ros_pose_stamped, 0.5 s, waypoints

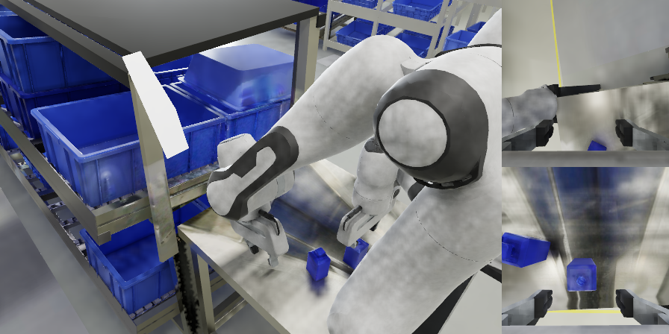R 171 36 111, -5 0 -100, -2 -100 0, 72. L 279 300 155, -42 7 -90, 89 -16 -43, 72. Camera -106 695 843, 58 -54 -61, -68 -73 0
right_pose: {position: {x: 0.1712, y: 0.0360, z: 0.1115}, orientation: {x: 1.000, y: -0.010, z: -0.024, w: 0.002}}
right_gripper: {position: 0.0723}
left_pose: {position: {x: 0.2791, y: 0.3002, z: 0.1551}, orientation: {x: -0.748, y: -0.626, z: 0.141, w: 0.168}}
left_gripper: {position: 0.0719}

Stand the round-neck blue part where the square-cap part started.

right_pose: {position: {x: 0.1653, y: 0.0406, z: 0.1144}, orientation: {x: 1.000, y: 0.003, z: -0.003, w: -0.002}}
right_gripper: {position: 0.0724}
left_pose: {position: {x: 0.2790, y: 0.3000, z: 0.1552}, orientation: {x: -0.750, y: -0.623, z: 0.141, w: 0.169}}
left_gripper: {position: 0.0720}
